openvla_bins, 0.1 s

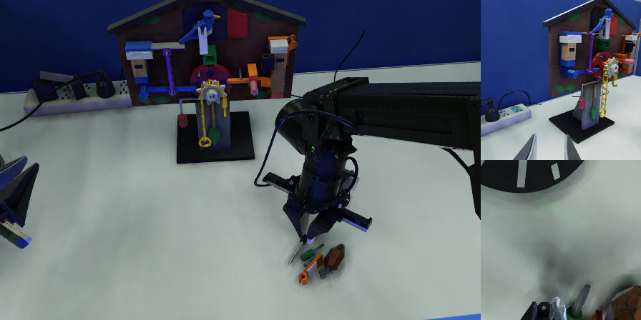R 106 120 702, -8 78 62, 83 40 -40, 9. L -284 11 576, 53 -71 46, 85 39 -36, 19. Camera 618, 0 -68 -73

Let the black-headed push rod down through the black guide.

128 120 122 131 126 127 0 128 128 128 128 128 128 51
